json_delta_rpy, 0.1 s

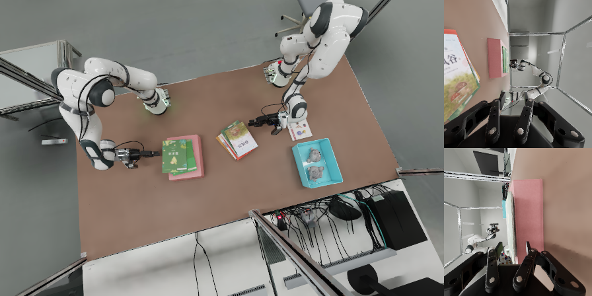R 418 -555 121, 14 95 -28, -7 -27 -96, 58. L 393 103 245, -8 -100 -1, -1 -1 100, 46. Camera 696 -162 1167, -20 5 -98, 24 97 0

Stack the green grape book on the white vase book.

{"right": {"rotation": {"roll": 0.3, "pitch": -0.3, "yaw": 0.0}, "grip": 0.69}, "left": {"rotation": {"roll": 0.2, "pitch": -0.3, "yaw": -0.1}, "grip": 0.52}}
